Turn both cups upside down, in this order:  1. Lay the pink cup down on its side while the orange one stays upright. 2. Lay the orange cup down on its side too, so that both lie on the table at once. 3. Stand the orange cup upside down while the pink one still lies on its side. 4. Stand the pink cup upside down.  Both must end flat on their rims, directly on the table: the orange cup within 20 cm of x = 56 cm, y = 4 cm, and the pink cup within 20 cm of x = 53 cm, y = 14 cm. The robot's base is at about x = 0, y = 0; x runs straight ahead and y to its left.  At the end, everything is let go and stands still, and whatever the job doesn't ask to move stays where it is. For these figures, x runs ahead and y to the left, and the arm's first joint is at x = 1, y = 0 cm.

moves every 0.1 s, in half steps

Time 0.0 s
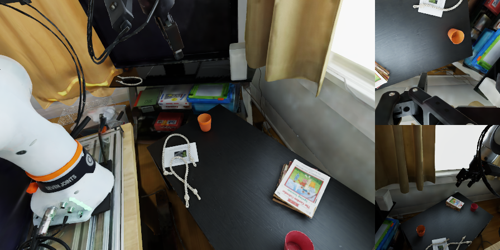C543 R480551375506595530468473591088e377455299

R516526482498506502500
R533554463496512504500
R553584441494518505500
R567606425495522507500
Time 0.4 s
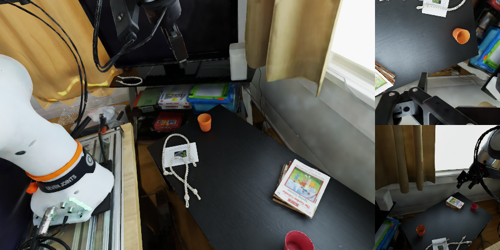C543 R483556372505595529473473592088e379454301

R575616417493522507500
R579620416490522505500
R579620416490524505500
R579620418488524505500
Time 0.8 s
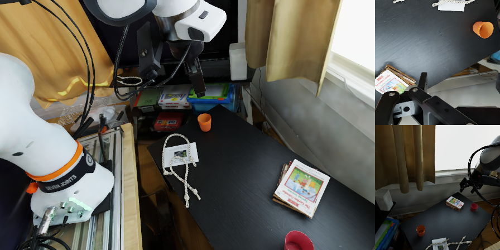C543 R494575358506597524488476596088e395450309

R579620420488524505500
R581616422488524505500
R585616424488524503500
R587618424488526503500
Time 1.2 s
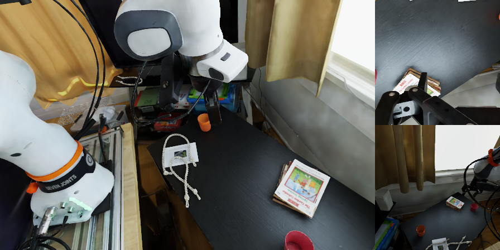C543 R503592346506598518502482598088e414450316

R589620423488526501500
R589622421488528501500
R589624421486528501500
R589624419486530499500
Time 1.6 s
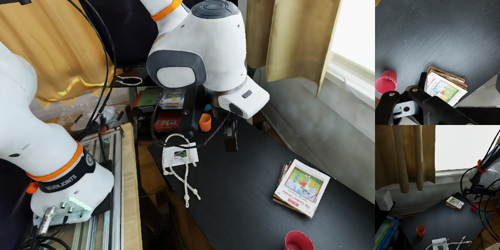C543 R513608335508599510516489598088e435457323

R589626419484532497500
R587626420484534495500
R587626422481536494500
R587626422481538494500
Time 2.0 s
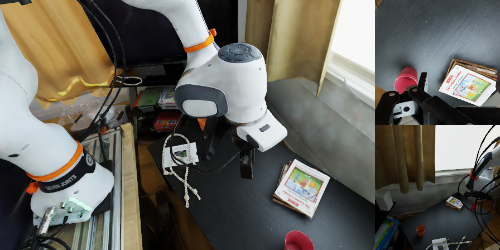C543 R523626323510600500532497595088e454469328

R587628422479540490500
R587628422477542488500
R583624424474544484500
R582622428474546480500
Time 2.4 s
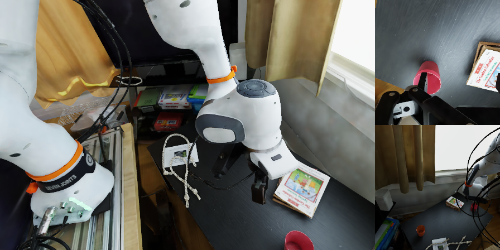C543 R533643311512598487552505586088e468486335

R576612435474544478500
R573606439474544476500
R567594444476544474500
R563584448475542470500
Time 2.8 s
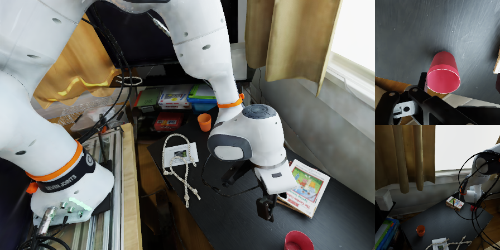C543 R540658302517595472570508570088e474506346

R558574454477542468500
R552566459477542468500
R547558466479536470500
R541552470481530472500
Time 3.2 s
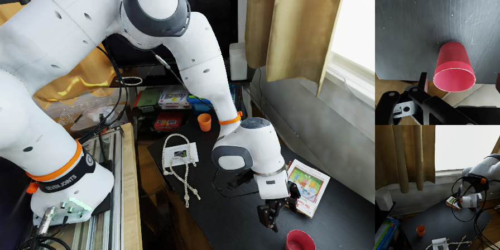C543 R545667296522588459584504554088e472525358

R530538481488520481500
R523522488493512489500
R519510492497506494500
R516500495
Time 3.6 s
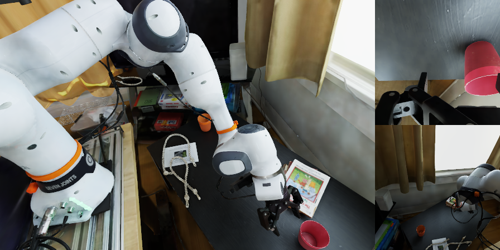C543 R547671294525585453587501549088e469535363

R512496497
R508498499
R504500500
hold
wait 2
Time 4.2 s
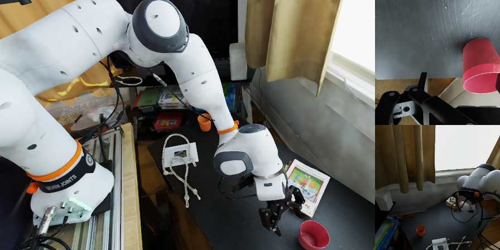C543 R548670294526584453587501549088e469536363

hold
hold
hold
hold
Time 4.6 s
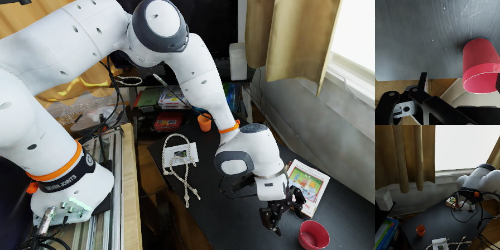C543 R548670294525585453588500548088e469536363

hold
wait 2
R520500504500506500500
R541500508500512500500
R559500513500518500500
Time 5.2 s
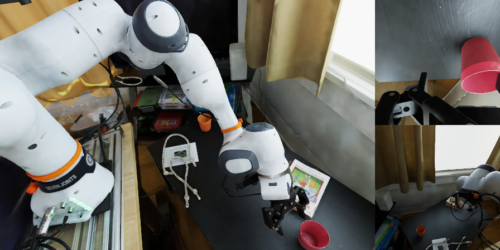C543 R551670294522586453590501544088e469537363

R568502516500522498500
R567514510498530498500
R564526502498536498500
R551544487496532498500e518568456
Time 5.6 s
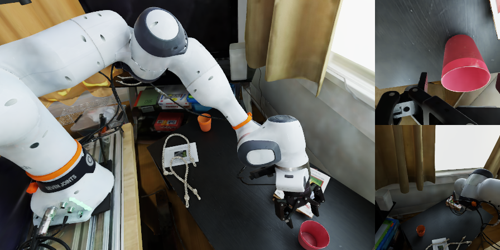C543 R560671297514587452596500529088e468544363

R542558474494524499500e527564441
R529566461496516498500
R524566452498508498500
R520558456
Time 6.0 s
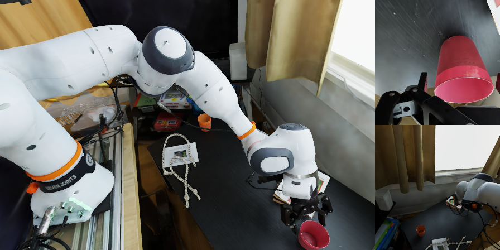C543 R563679292510586450598500521088e470552356

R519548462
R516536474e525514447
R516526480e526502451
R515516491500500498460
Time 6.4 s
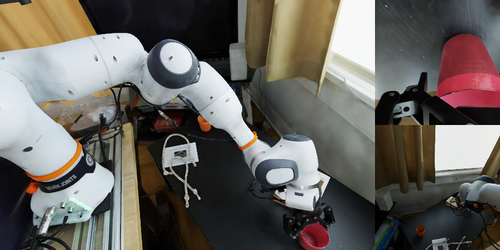C543 R564684287509585448598502520086e472556350

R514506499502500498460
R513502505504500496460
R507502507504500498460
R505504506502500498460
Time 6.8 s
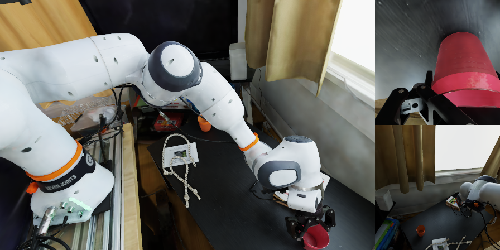C543 R565685286509585448598501520075e473556348

R505504506502500498460
R505504506502500498460
R502504504
R502504504
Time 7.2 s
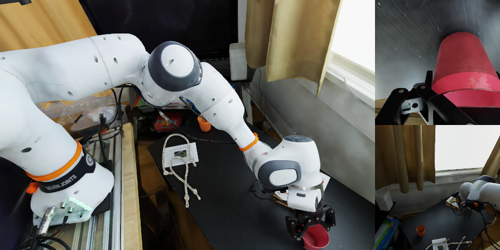C543 R565685287510585448598501520075e473556348

R502504504
R502504504
R497476508510500501490
R491448515516500505490
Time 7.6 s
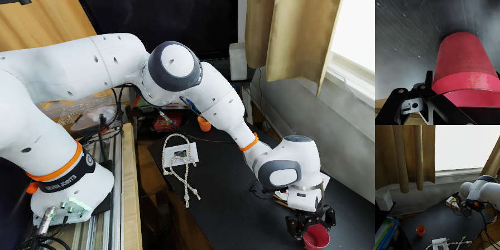C543 R566684287510585449598501520075e474554348

R478428528529500513490
R463412540540498522490
R443410557549500528490e540314458
R426412571555500531490e533312449
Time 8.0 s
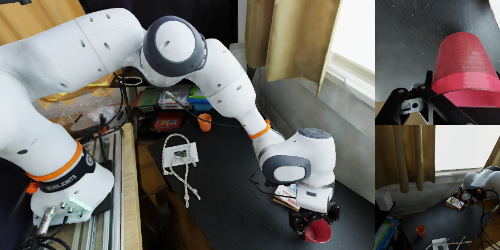C543 R564676291504593463598504520075e479540344

R413424582553500529490
R406432589551498527490
R409448581542498522490
R405462581540500520490
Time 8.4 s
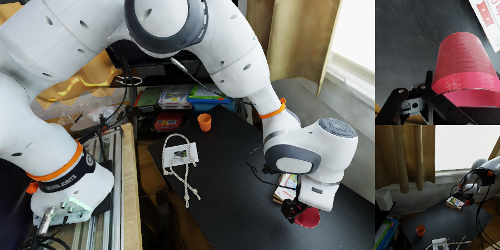C543 R557668301493599485597510521075e482522337

R401470581540500518490
R403474577538500517490
R403474577538502515490
R403474579539502514490
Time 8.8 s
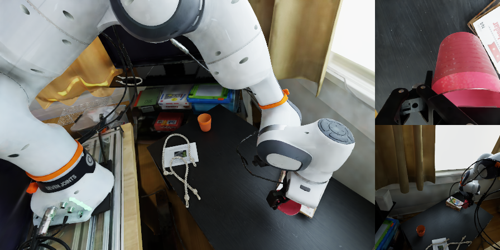C543 R548667311487599500597512523075e481515334

R403476581539502514490
R403480581541502512490
R403484581541502510490
R403488579539502510490
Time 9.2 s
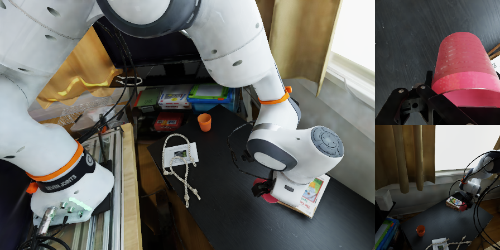C543 R537667324482596521596513524075e481509328

R421486556529502509490
R423492555529502507490
R421496561533502507490
R412500570537502507490
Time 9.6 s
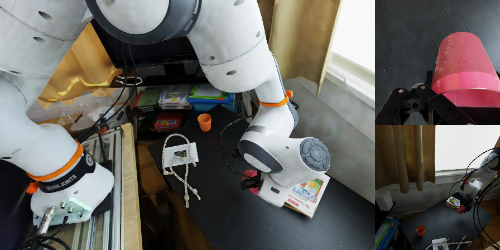C543 R529668333480591535596512525075e482508322

R410508571539502506490
R410516571541502506490
R418520564539502506490
R419534562541502504490
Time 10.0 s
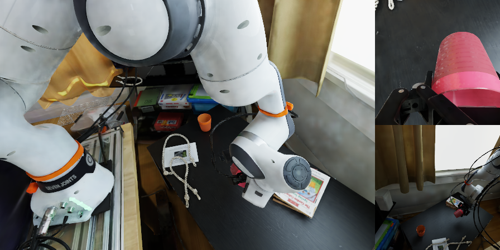C543 R520669343478584550596509526075e483509316

R421546561543502504490
R433546552538502502490
R442554548540502500490
R454560544542502500490
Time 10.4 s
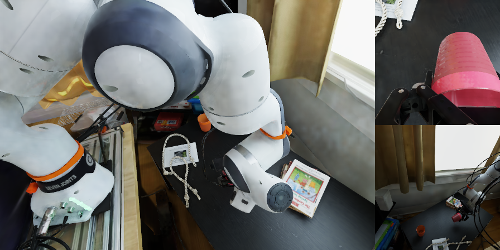C543 R511674350477573565596505528075e484517308

R467548533532502499490
R474554526522502500490
R478554524514502501490
R482546524508502501490
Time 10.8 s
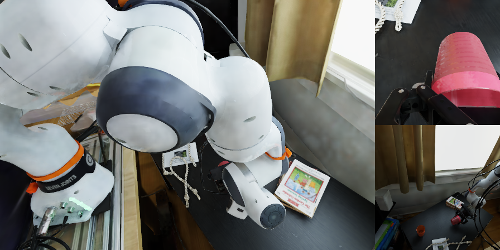C543 R508682353478564574596500528075e485528302

R482544522506502501490
R482540518
R483534512
R483530508
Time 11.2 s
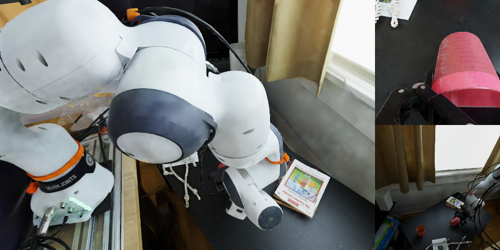C543 R508686355479563575596499528075e485533302

R483528508
R481528508
R479528508
R479530508
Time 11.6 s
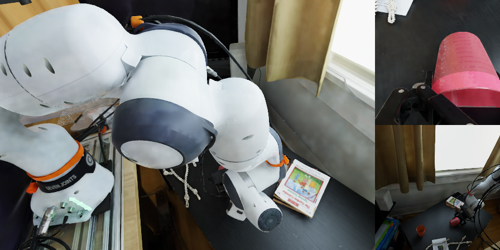C543 R509689355479563575596499528075e485535302

R479530508
R479524508
R476522506
R476522506
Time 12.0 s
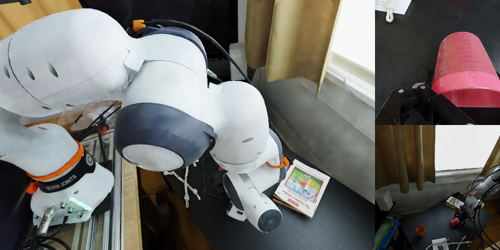C543 R509689355479562575596499527075e485536302

R474522504
R474522504
R474522504
R474522504
R474522504
R478516504500500504514
R480512504500500504513
R484508503500500504513
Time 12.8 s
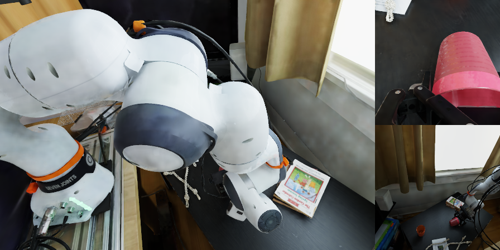C543 R509690356479562576596499527084e485537302

R486502501500500504508
R491478491
R494454480
R496412476498496504500
